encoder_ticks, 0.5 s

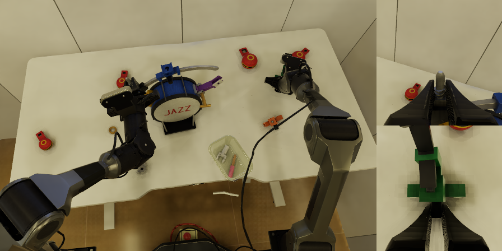R joints -7 130 -90 -15 28 24, 527 -393 17, 46 -17 -87, -36 -93 -1, 13. L joints -47 103 -59 -70 -57 29, 436 115 227, 98 12 -16, 16 -95 28, 14. Camera -7 -15 868, 43 -3 -90, -7 -100 -1
1973,3522,1021,1878,2368,2316,13,1518,3215,1377,1252,1397,2382,14

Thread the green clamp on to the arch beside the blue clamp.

1962,3413,1045,2210,2450,2013,0,1518,3215,1377,1252,1397,2382,0
